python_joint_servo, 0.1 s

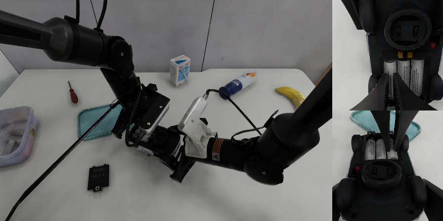R joints 39 113 -22 -17 -59 -8, 244 -25 68, 46 74 -49, 87 -48 9, 80. L joints -37 114 -75 -11 48 89, 293 32 76, -1 -21 -98, -87 49 -10, 5. Camera 3 -15 465, 66 -2 -75, -2 -100 1
right.servo_j([0.673, 1.978, -0.378, -0.302, -1.024, -0.140])
right.gripper.move(0.080)
left.servo_j([-0.649, 1.982, -1.305, -0.191, 0.831, 1.555])
left.gripper.move(0.005)

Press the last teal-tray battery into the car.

right.servo_j([0.680, 1.975, -0.378, -0.298, -1.020, -0.136])
right.gripper.move(0.038)
left.servo_j([-0.650, 2.013, -1.301, -0.186, 0.822, 1.555])
left.gripper.move(0.004)
